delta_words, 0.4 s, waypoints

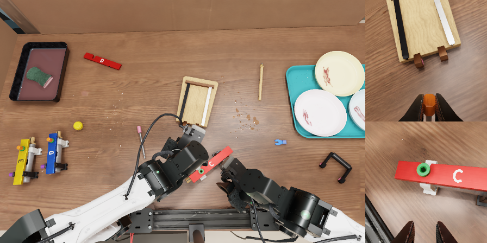R 101 692 43, -58 77 27, 65 24 73, 20. L -10 685 172, 16 72 68, 88 21 -43, 11. Camera 795, -2 95 32, 100 3 0

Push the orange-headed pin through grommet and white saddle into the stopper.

R right 1 away 2 tipaway 1 cw 1 close 1 L right 39 up 47 near 85 tipaway 22 cw 7 tipright 21 close 11
